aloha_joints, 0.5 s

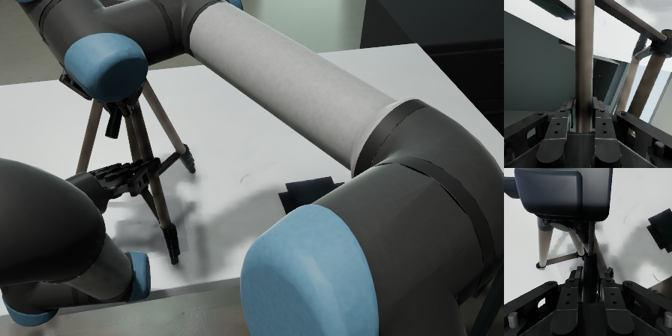R joints -151 -52 50 -105 -110 49, 693 188 317, 40 -16 -90, -40 -92 -1, 16. L joints -183 -43 102 -229 -138 167, 691 159 191, 62 -78 -11, 71 62 -35, 19. Camera -65 107 804, 75 -13 -64, -17 -99 0
[-3.200, -0.745, 1.773, -4.001, -2.400, 2.906, 0.22, -2.641, -0.904, 0.874, -1.836, -1.918, 0.860, 0.19]

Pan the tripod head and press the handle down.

[-3.200, -0.743, 1.772, -4.003, -2.400, 2.906, 0.69, -2.641, -0.901, 0.868, -1.824, -1.913, 0.860, 0.66]
